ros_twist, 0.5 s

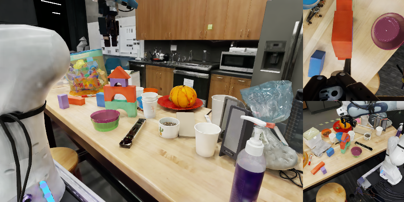R 412 148 332, 0 0 -100, -90 -43 0, 68. Camera -92 -425 345, 76 56 -32, 59 -81 -1

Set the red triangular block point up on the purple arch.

finished: true
